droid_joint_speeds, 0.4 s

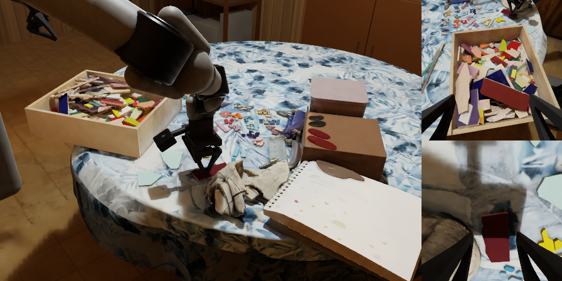R joints -49 52 -69 -92 -45 -28 -57, 399 -197 36, 1 -1 -100, 37 93 -1, 51. L joints -47 101 -64 -104 52 -22 -60, 354 324 251, 26 -75 -61, -95 -32 -1, 89. Camera -146 -783 605, 59 61 -53, 72 -70 1

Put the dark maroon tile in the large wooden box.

[0.01, 0.00, 0.00, 0.01, -0.01, 0.00, 0.00, 0.42, 0.00, 0.00, 0.00, 0.00, 0.00, 0.00, 0.00, 0.01]
